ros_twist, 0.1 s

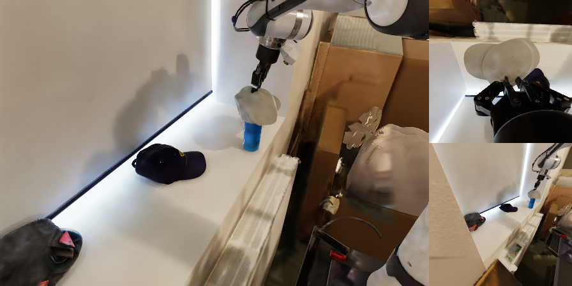R 535 -422 266, 21 0 -98, -1 100 0, 26. Camera 235 472 670, 38 -73 -57, -88 -47 0

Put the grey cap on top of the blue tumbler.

twist: {linear: {x: -0.003, y: -0.003, z: 0.002}, angular: {x: 0.00, y: 0.00, z: 0.00}}
gripper: {position: 0.000}
